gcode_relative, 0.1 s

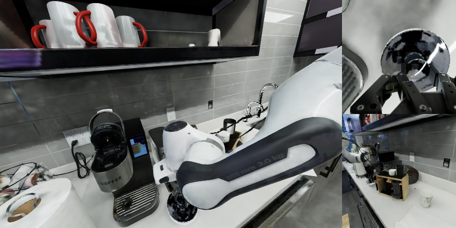R 425 434 71, 3 1 -100, -75 -66 -3, 42. Camera 147 519 550, 90 -26 -34, -31 -94 -11

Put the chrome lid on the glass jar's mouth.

G91 G1 X8.6 Y-4.5 Z21.2 A-1.2 B-3.1 C0.1 S1.7
